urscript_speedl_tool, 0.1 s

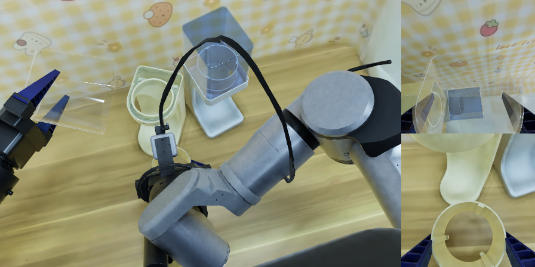R -61 753 214, -15 77 62, 97 1 22, 82. L -243 565 300, 44 5 90, 17 -99 -2, 94. Camera 867, 0 93 36, 100 0 0

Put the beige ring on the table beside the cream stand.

speedl(in_tool([-0.055, -0.020, 0.089, 0.05, 0.05, 0.02]), a=5) # right
rq_move(103) # right
speedl(in_tool([-0.014, 0.017, -0.004, -0.17, -0.02, -0.31]), a=5) # left
rq_move(63) # left
